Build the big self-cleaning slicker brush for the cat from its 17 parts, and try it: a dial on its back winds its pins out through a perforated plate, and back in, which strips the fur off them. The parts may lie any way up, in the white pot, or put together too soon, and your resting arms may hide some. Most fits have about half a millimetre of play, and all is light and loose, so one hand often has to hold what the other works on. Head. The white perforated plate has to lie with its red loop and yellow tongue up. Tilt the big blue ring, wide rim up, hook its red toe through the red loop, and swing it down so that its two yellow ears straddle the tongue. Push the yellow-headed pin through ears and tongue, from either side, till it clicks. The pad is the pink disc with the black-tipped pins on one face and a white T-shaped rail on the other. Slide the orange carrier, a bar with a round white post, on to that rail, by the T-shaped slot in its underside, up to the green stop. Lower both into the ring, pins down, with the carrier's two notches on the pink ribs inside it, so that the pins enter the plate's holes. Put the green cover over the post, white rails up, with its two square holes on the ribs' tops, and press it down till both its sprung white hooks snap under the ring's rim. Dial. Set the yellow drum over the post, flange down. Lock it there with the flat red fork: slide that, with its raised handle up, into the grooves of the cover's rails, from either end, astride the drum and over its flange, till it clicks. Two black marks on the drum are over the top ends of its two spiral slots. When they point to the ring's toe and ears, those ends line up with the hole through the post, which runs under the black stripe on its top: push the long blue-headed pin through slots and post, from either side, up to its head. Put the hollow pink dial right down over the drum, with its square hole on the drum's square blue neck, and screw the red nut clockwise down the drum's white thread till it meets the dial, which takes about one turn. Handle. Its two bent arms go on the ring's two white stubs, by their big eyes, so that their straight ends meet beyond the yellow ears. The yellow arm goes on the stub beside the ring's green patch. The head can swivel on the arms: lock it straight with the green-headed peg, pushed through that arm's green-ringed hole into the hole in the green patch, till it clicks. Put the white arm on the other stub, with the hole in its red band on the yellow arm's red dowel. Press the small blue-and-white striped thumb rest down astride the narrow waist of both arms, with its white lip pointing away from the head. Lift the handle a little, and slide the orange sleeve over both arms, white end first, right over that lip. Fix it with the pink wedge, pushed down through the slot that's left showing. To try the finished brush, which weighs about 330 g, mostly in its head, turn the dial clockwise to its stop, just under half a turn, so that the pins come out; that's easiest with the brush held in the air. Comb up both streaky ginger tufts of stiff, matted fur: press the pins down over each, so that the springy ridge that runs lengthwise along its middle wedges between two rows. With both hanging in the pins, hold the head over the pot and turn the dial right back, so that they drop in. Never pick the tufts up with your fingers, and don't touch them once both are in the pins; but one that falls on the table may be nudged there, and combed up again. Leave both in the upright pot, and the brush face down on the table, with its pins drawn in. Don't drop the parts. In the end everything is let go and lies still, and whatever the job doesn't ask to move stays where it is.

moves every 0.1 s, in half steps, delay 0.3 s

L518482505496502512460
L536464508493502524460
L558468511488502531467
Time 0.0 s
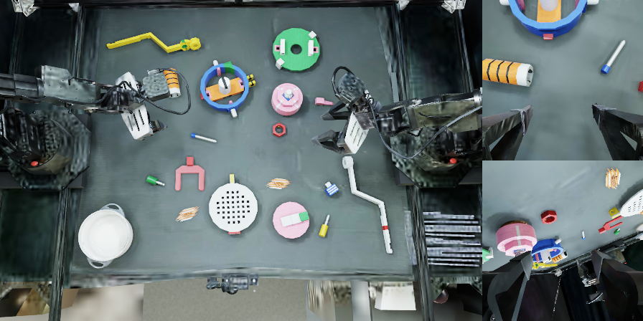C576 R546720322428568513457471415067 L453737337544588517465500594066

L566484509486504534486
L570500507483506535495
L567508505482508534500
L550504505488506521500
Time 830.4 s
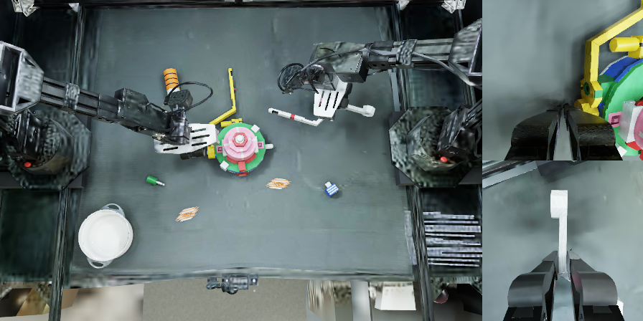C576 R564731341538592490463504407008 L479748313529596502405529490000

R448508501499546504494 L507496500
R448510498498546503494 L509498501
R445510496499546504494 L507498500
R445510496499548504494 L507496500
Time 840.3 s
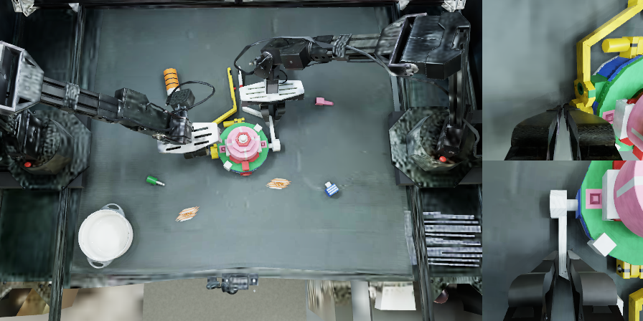C576 R522746333504593463401499488008 L482747313534594503407534489000

R481494496 L507496500
R482494497 L506498499
R481492496 L504498501
R485494497 L507498500
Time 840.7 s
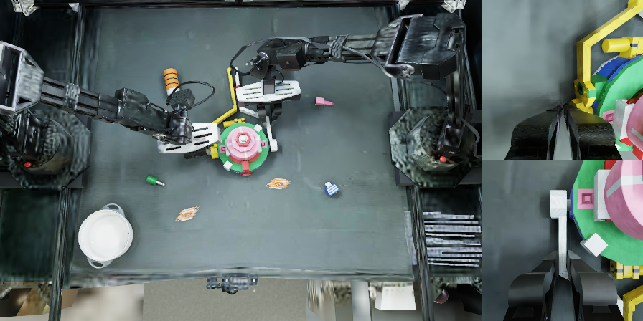C576 R520747333504592462401499487008 L482747313534594503407534489000

R487492498 L506498502
R488492496 L507498500
R488494496 L507496500
R488492496 L506496502
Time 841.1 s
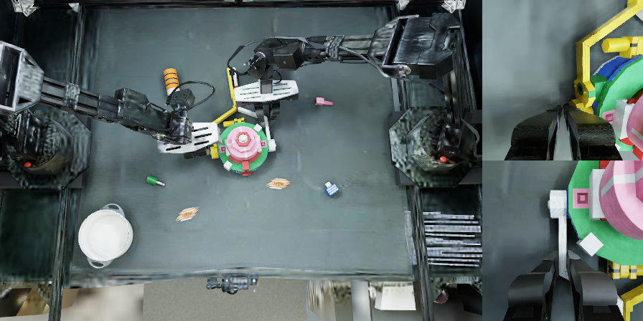C576 R520747333505592462401500487008 L482747313534594503407534489000

R488492496 L506496502
R488492496 L507496500
R488492496 L507498500
R488492496 L507498500
R488494496 L507496500
R489492495 L507496500
R489494495 L507498500
R491494496 L507498500
R491492496 L507496500
R489494495 L506498502
R491494496 L506498502
R489494495 L506498502
R491494496 L508498503
R489494495 L507496500
R491494496 L507498500
R489494495 L507496500
R489494495 L507496500
R491494496 L507498500
R489494495 L507496500
R491494496 L507498500
R492494497 L502498501
R494496498 L497500501
R493496500 L494500498501500498500
R496496499 L491498499
R497496501 L492498497
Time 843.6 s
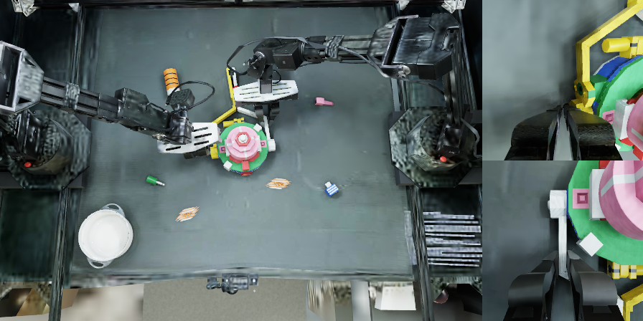C576 R519747333505592462401500487008 L482747313534594502407534489000

L497494498
R497496501 L501496498
R497494501 L501496498
R499496502 L502496497
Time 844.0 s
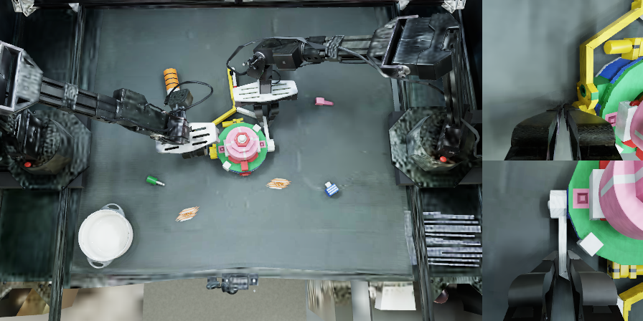C576 R519747333504592462401499487008 L481748314534594503407534489000

R497496501 L501496498
R497496501 L501496498
R497496501 L501496496
R497494501 L501496498
R499496502 L499496497
L499496497
R497496501 L499496497
R499496502 L499496497
R499496502 L501496498
L501496498
L499496497
R499496502 L499496497
R499496502 L501496498
R499496502 L499496497
L499496497
R497496501 L501496498
L501494498
L501496496
L499496497
L501496498
R499498502500498500514 L502494497
R500498500500498500509 L499496497
R500496500500498500506 L499496497
L499496497
L502494497
L499496497
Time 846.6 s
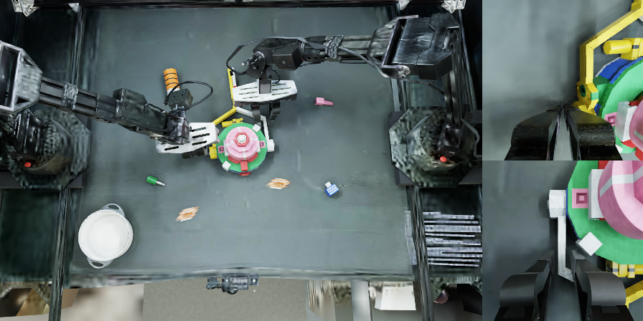C576 R518746333504592462401499487017 L481748314534594503407534489000

L499496497
L501496498
L501496498
L501496498
L499496497
L499496497
L501496498
L501496498
L501496498
L499496497
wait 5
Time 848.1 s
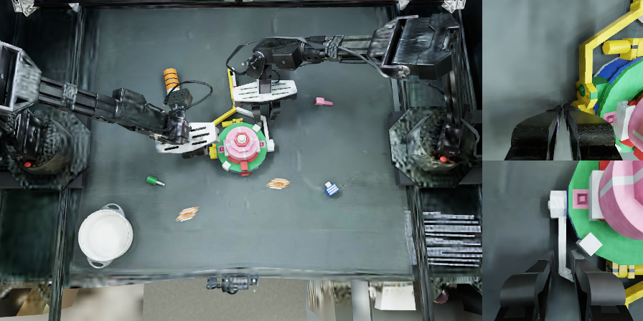C576 R519746333504592462401499486016 L481747314535594503407535489000

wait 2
R498494503 L489472498
R497486505 L481444496
R498486503 L482448497
R495486507 L482464526500500507500
R495482507 L481476555500498514500
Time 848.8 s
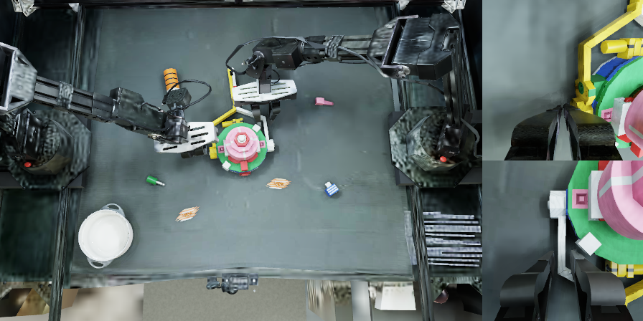C576 R518745333504592462401499486016 L480742313535594503407535488000

R496482509 L486476566498494513500
R496470512 L495482577496490512500
R497462518 L496492580495492514500
R498454523 L495496589494492515500
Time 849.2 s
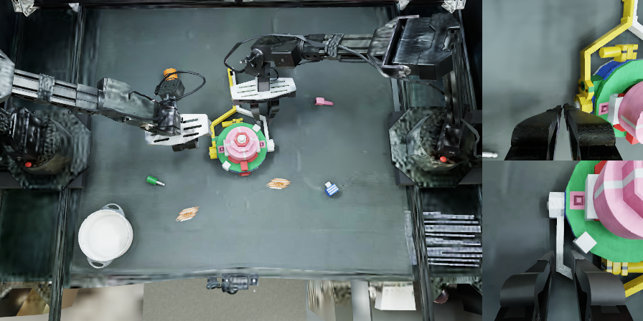C576 R518743333505592462401499485016 L475738319529596503405529489000

R500438522 L491500591491492516500
R500424517 L486500590490492515500
R500414514 L485500589488494514500
R507416497503502499500 L477500586486494513500
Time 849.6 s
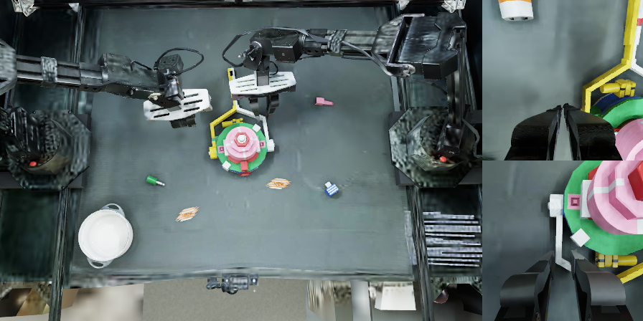C576 R517736335505592462401499485016 L473737333520598501403520485000

R509420484504500501500 L475498585485494511500
R511428474504496501500 L473496581483494510500
R520454450507490500500 L472496576483496507500
R525476432510488500500 L472494573483496503500
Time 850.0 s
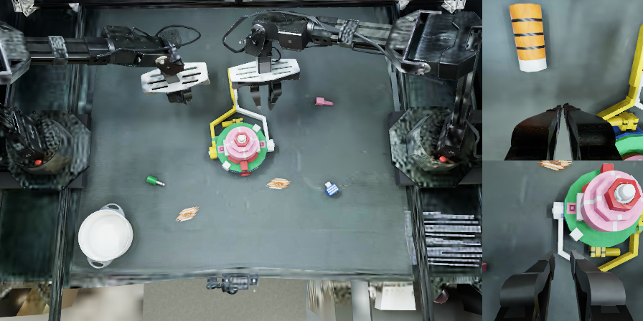C576 R518722336505593463401499485016 L468736347512599495402511482000

R536496420511486498500 L471492570482496502500
R526506445507490497500 L484494547487496501500
R531510448507490497500 L485492546488496499500
R541514448508492498500 L481492548487498498500
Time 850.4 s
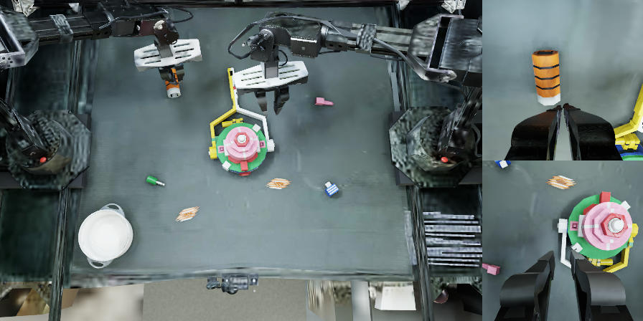C576 R521715325506595468402499478016 L462736358509599485402506480000

R548514434511488498500 L473492557484498499500
R534512448508490498500 L481496548491496499500
R540516452507488497500 L492498526
R550518452508488498500 L505498511
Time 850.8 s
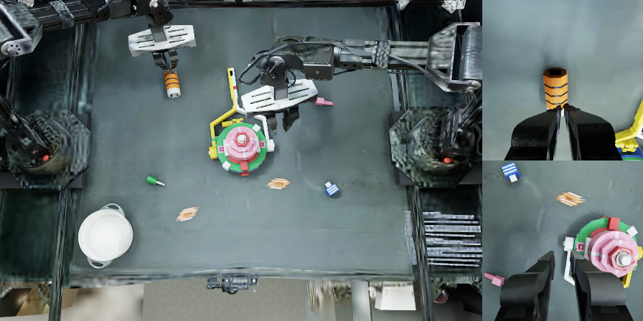C576 R527716316507596473404499472016 L458735365508597478402503479000

R559518443510486500500 L507498507
R541516455507490500500 L507498507
R546520461507488500500 L507498507
R556524461509488501500 L508498506
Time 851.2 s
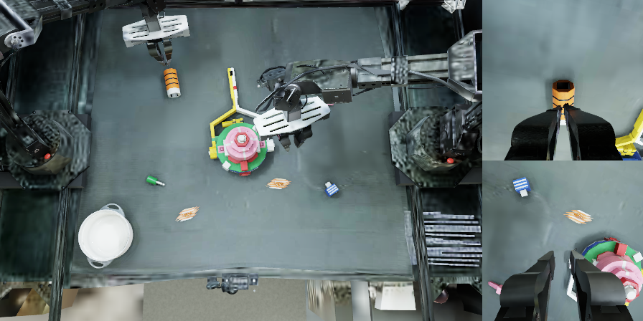C576 R533716307508597479407500464016 L456734368508597477403503478000

R569526453512484501500 L507498507
R549522464507488500500 L507498507
R552526470507488500500 L505498506
R561532474509488501500 L505498506
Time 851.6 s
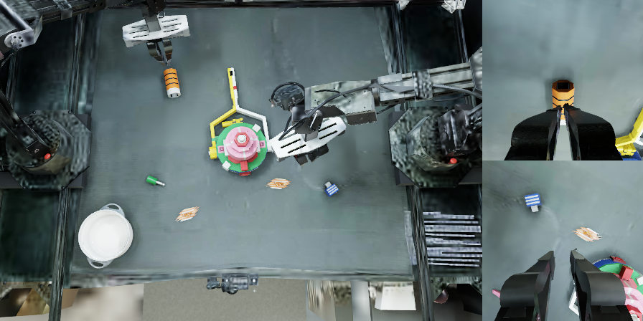C576 R542718299506599484410499457016 L456734368508597477403503478000

R573534468511482502500 L504500505
R553528476507486500500 L504500505
R538542487505492496500 L504500505
R528554495505496496500 L504500505
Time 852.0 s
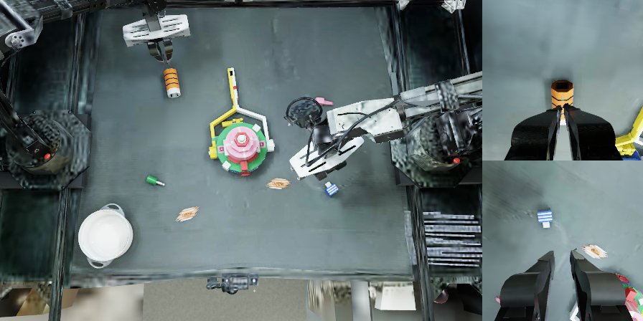C576 R551720293504599489414497449016 L457734368508597477403503478000

R526558494505498496500 L504500505
R525556495503496495500 L504498505
R520542499505498493500 L502500504
R516540501503500492500 L502500504
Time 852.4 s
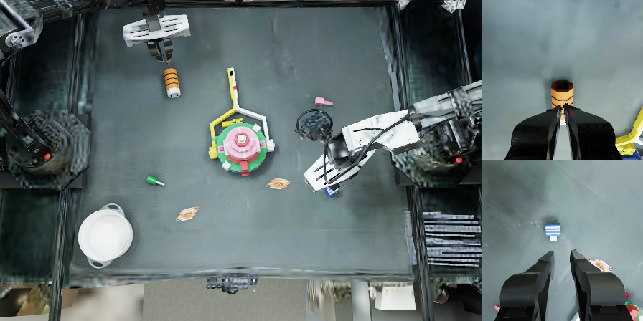C576 R555725291502600490416496445016 L457734368508597477403503478000

R515542503504500491500 L502498504
R512540504503500492500 L502498504
R512538504503500492500 L502498504
R514536505503500492500 L502498504
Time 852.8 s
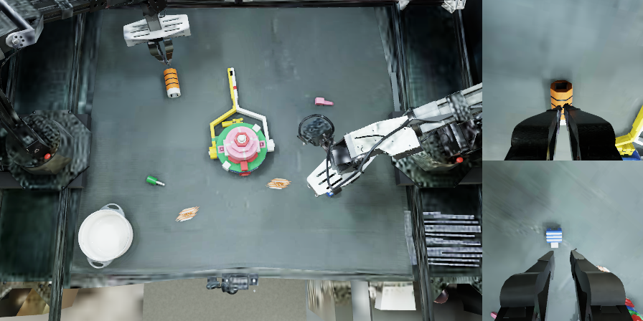C576 R556729290501600491417496445016 L457734368508597477403503478000

R515536503503500492500 L502500504
R515534503503500492500 L502498504
R515532503503498492500 L502498504
R514528505503500492500 L502498504
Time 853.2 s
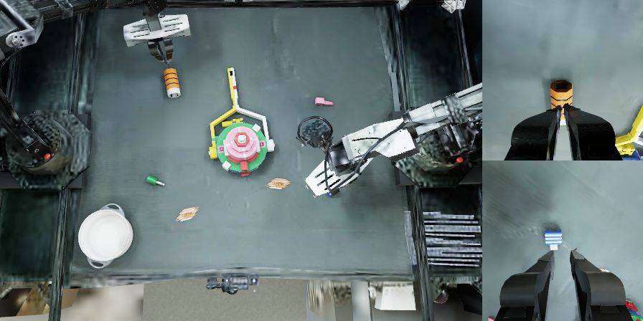C576 R555732290501600491417496445016 L457734368508597477403503478000

R515526503503500492500 L501500506
R515522503503500492500 L502500504
R517522504502500489500 L502498504
R514522505501500491500 L502498504
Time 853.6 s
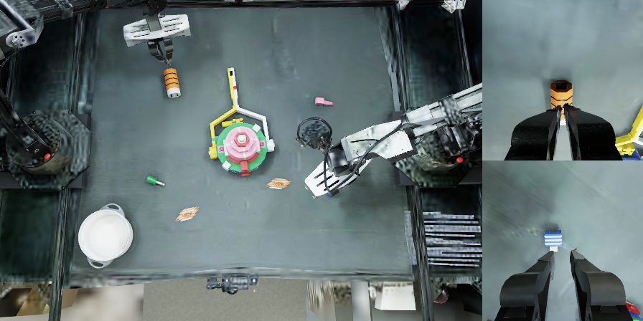C576 R555733290501600491417496445016 L457734368508597477403503478000

R514522505503498492500 L501498506
R513520506503500492500 L502498504
R514520505503500492500 L502498504
R514520505503500492500 L502500504
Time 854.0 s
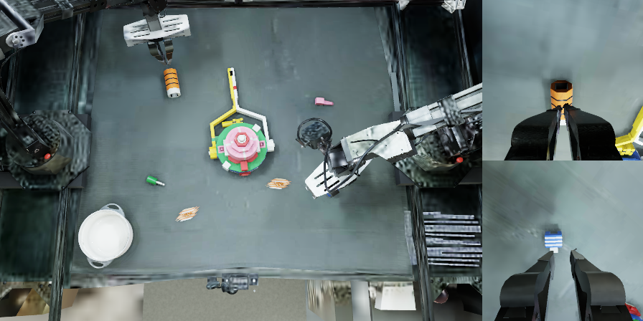C576 R556733290501600491417496445016 L457734368508597477402503478000

R514520505503500492500 L502500504
R515522506503500492500
R515522506503500492500 L502498504
R514520505503500492500 L502498504
R514520505503500492500
R514518505503500492500
R512518504503500492500
R514520505503500492500
R514520505503500492500
R512518504503500492500
R514520505503500492500
R513520506503500492500
R514520505503500492500
R514520505503500492500
R512520504503500492500
R512520504503500492500
R514520505503500492532
R514520505503500492532
R511520505503500492520
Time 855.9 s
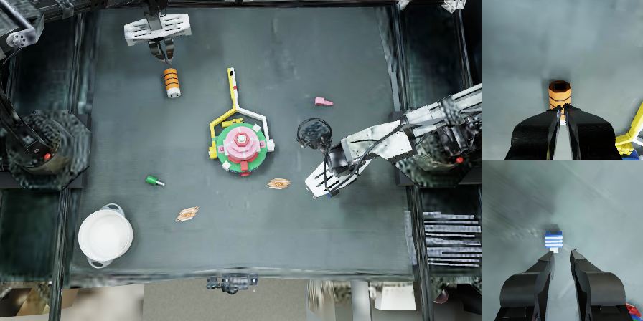C576 R556733290501600491417496445016 L457734369509597477402503478000

R513520506503500492500
R512518504503500492500
R512520504503500492500
R514520505503500492500
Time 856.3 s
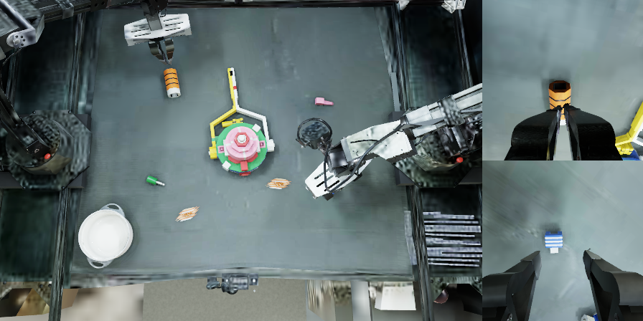C576 R556734290501600491417496445047 L457734369509597477402503478000

R512524504503500492500
R514528505502498494500
R515534506503498492500
R522540508504498491500
R522542508504500491500
R525542510504500488500
R524542507504498488500
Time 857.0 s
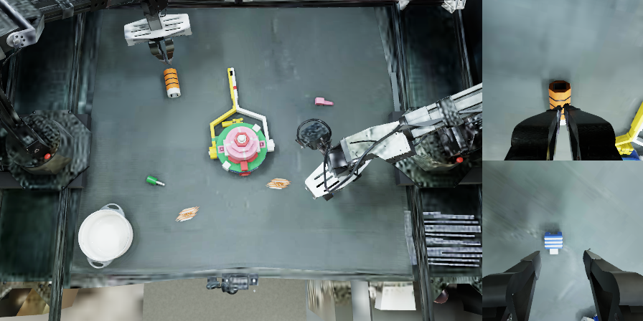C576 R556735290501600491417496444047 L457734369509597477402503478000

R523542509504498488500
R520540506504500491500
R520540506503500492500
R517532507503500492500
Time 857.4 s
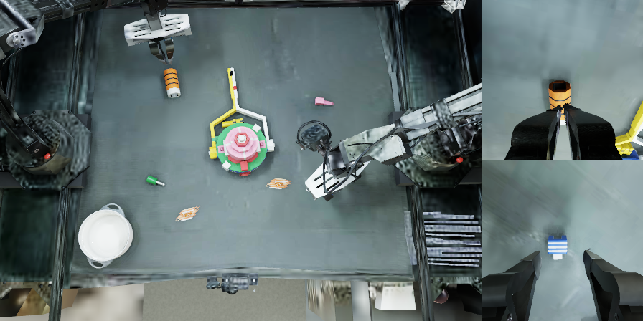C576 R557739291503600492417498444047 L457734369509597477402504478000

R518532505503500492500
R518534505503500492500
R518530505503500492500
R518532505503500492500
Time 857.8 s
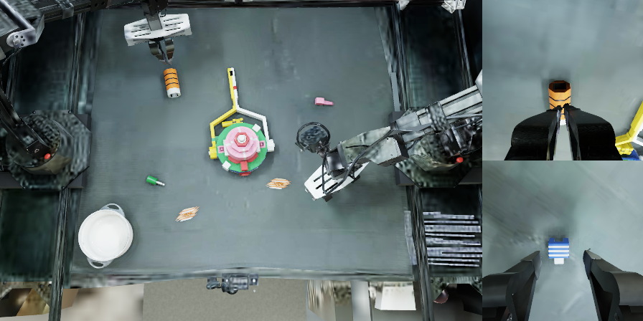C576 R557742291503600492417498444047 L457734369509597477402504478000

R518534505501500491500
R518532505501500491500
R520526506504500491500
R519522508503500492500
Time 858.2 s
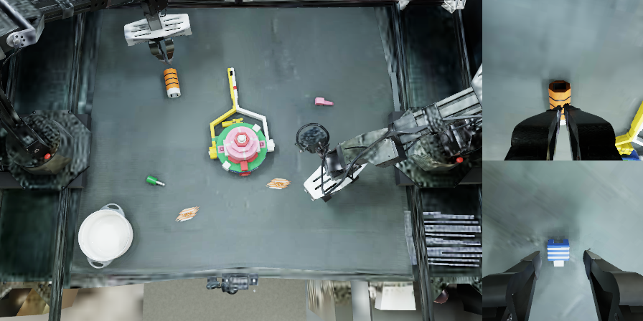C576 R557744291503600492417498444047 L457734369509597477402504478000

R520520506503500492500
R520520506503500492500
R518518505503500492500
R518518505503500492500
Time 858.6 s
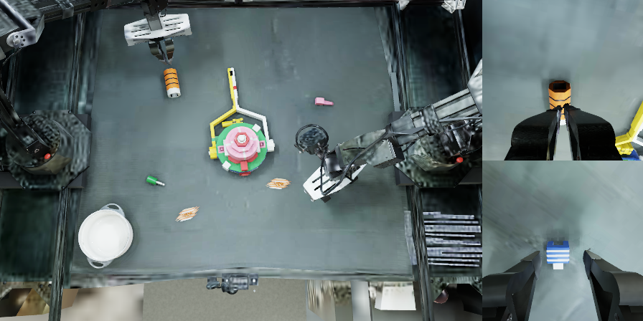C576 R557745291503600492417498444047 L457734369509597477402504478000

R518518505503500492500
R520520506503500492500
R518518505503500492500
R520520506504500491500
R518518505503500492500
R518518505503500492500
R518518505503500492500
R518518505503500492500
R518518505503500492500
R518518505503500492500
R517518504503500492500
R518518505501500491500
R518518505503500492500
R518518505503500492500
R517518507503500492500
R517518507503500492500
R518518505503500492500
R518518505503500492500
R518518505503500492500
R517518507503500492460
R518518505503500492460
R518518505503500492466
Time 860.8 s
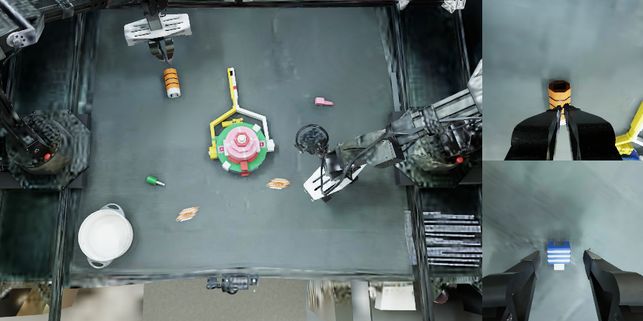C576 R557745291503600492417498444047 L457734369509597477402504478000

R518518505503500492477
R518518505503500492477
R518518505503500492477
R518518505503500492490
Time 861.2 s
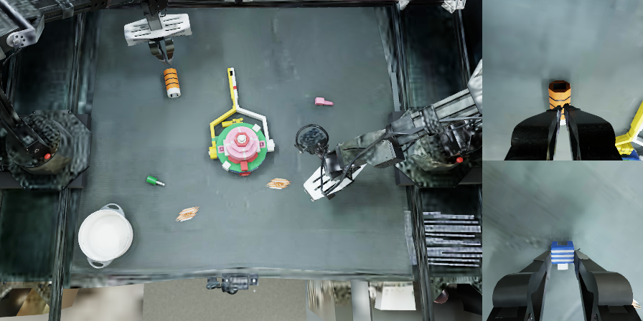C576 R557745291503600492417498444024 L457734369509597477402504478000

R518518505503500492490
R517518507503500492490
R517518504503500492490
R517518504503500492490
R518518505503500492490
R518518505503500492490
R518518505503500492490
R518518505503500492490
R518518505503500492490
R518518505503500492490
R518518505503500492490
R517518504503500492490
R518518505503500492490
R517518507503500492490
R518518505503500492490
R517518504503500492490
R518518505503500492490
R518518505503500492490
R518518505503500492490
R518518505503500492490
R517518507503500492490
R518518505503500492490
R518518505503500492490
R518518505503500492490
R517480504503500492490
R518444505503500492490
R508406506502502494490
R498388503
R464404517501508496490
R432424528502514494490
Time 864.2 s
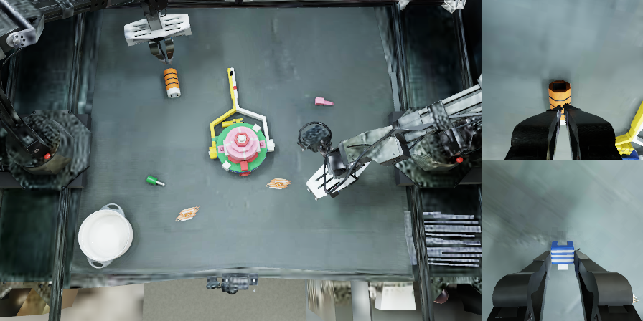C576 R559736291505600492418500443024 L457734369509597477402504478000

R418456538502518494490
R421480540500518493490
R424492540500516493490
R449502528502510494490
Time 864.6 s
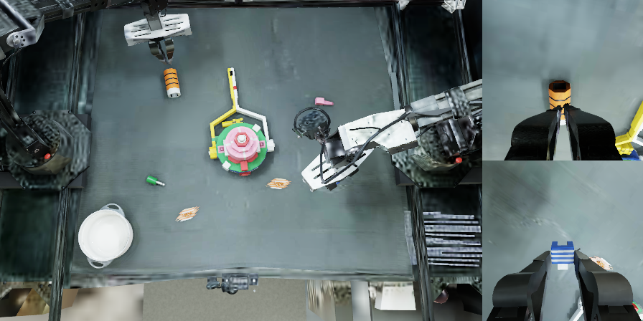C576 R550719294505599491415500448024 L457734369509597477402504478000

R451504532501510496490
R444504539501510496490
R431502550499514494490
R454506539499512494490
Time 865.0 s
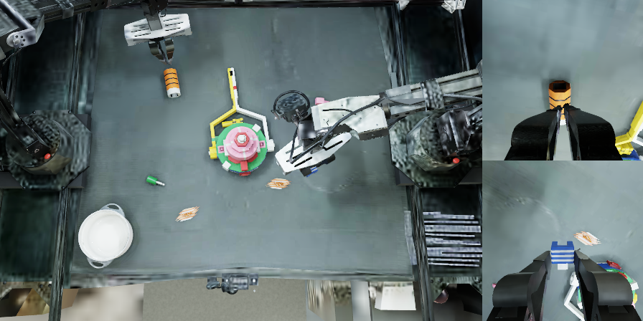C576 R539716298505599491411500454024 L457734369509597477402504478000

R456508540499510494490
R448506544499510494490
R436504558499514494490
R455506547501512496490
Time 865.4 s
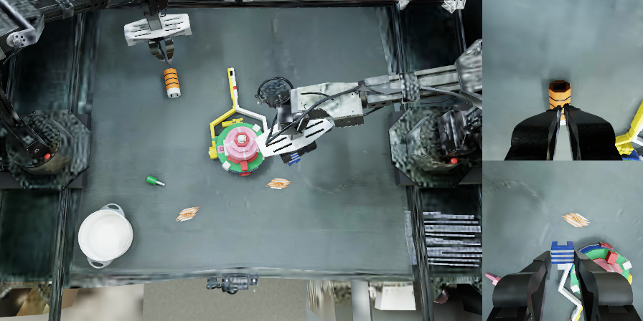C576 R530715305505599490409500459024 L457734369509597477402504478000

R461510549501510496490
R455510554498510496490
R447510566498514496490
R464512553499512497490
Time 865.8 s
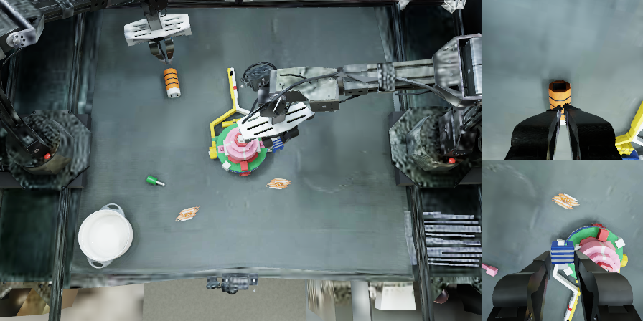C576 R521713312505599489406500465024 L457734369509597477402504478000

R467512555501510496490
R462512562501510496490
R456512574498512496490
R472512561498512496490
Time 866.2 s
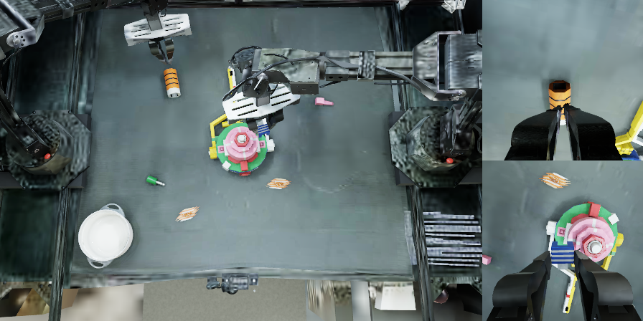C576 R513713321504599488404500471024 L457734369509597477402504478000

R477514562499512497490
R473516567499512497490
R468516578499512497490
R478514563498510496490
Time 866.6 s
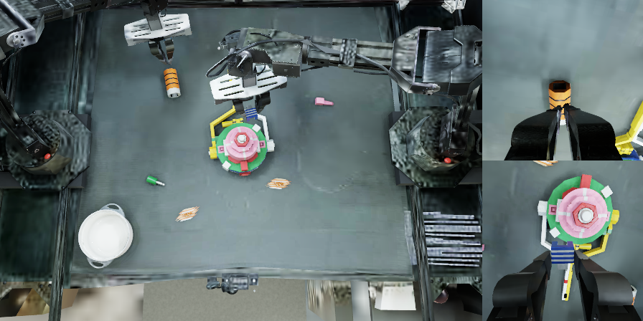C576 R508713331504599487403501477024 L457734369509597477402504478000

R483526564499510497490
R482538565498510499490
R481540567498510499490
R489558555498510499490
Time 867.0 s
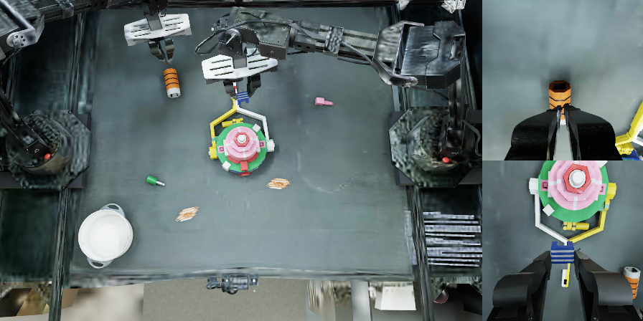C576 R503714341504599487402501482024 L457734369509597477402504478000

R495572535499506497490
R496568517
R503568507
R507562505
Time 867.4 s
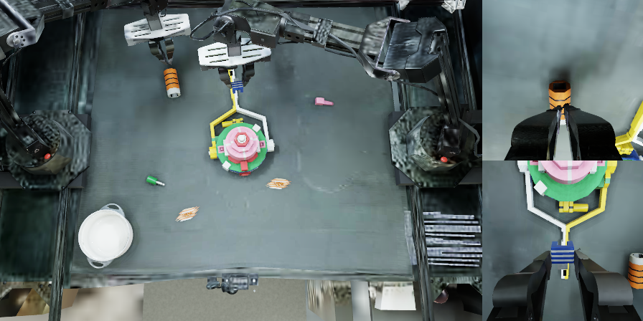C576 R500721350502599486401500487024 L457734369509597477402504478000

R508558503
R508552503
R509542504
R509538501
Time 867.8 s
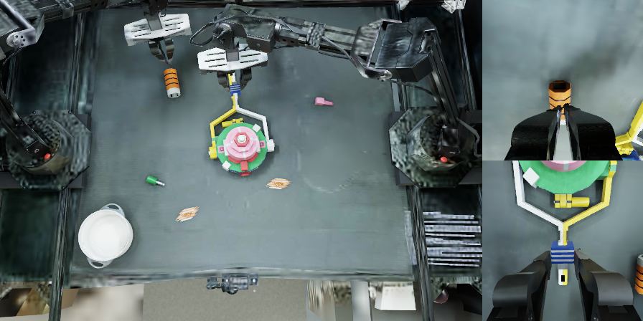C576 R499729350502599486401500487024 L457734369509597477402504478000

R509536501
R509536501
R508536503
R509536501
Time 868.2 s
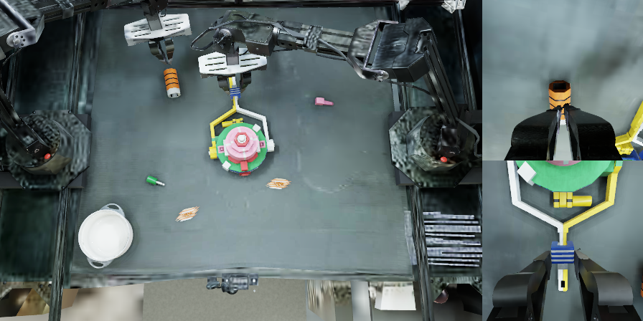C576 R499733350502599486401500487024 L457734369509597477402504478000

R511530502
R509524501
R509520501
R509518501
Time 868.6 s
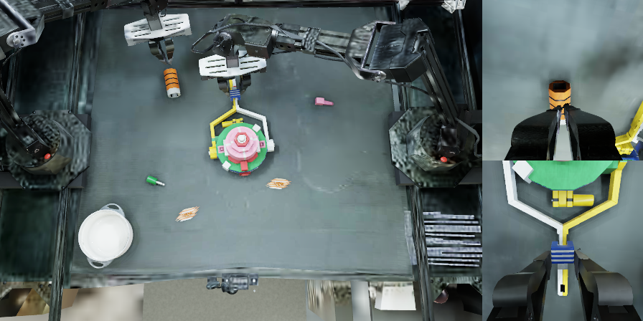C576 R499736350502599486401500487024 L457734369509597477402504478000

R511518502
R511518502
R507514500
R506512502
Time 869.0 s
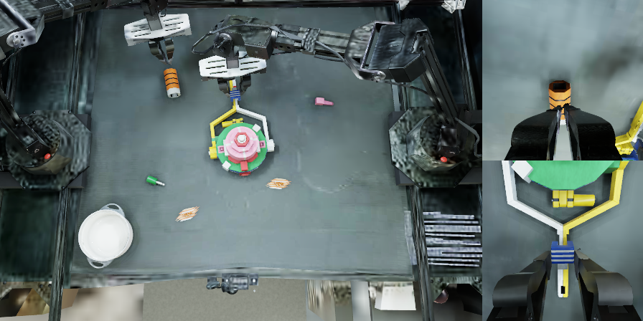C576 R500737350503599486401501487024 L457734369509597477402504478000

R506510502
R506510502
R506510502
R504510501
R503508499
R504508501
R503508502
R503508499
R503508499
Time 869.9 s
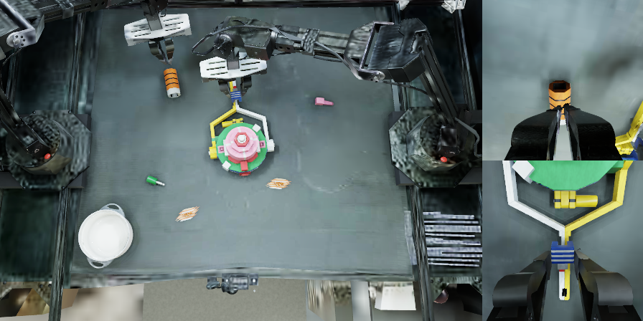C576 R500738350503599486401502487024 L457734369509597477402504478000

R504506501
R506508502
R505508503
R503508499
R503508499
R504508501
R503508502
R503508502
R504506501
R504512501
R504518501
R504518501
R503518499
R501518498
R504518498
R503518499
R503514499
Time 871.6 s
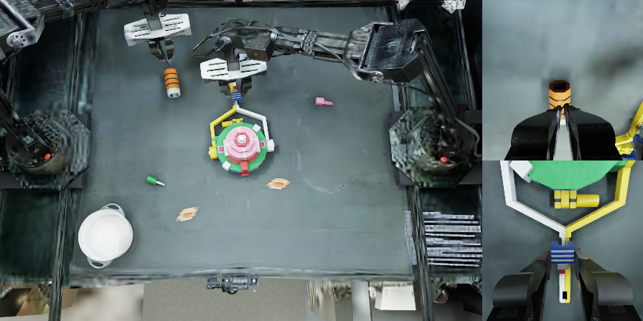C576 R500740350503599486401501487024 L457734369509597477402504478000

R504512498
R504510498
R504508501
R503508499
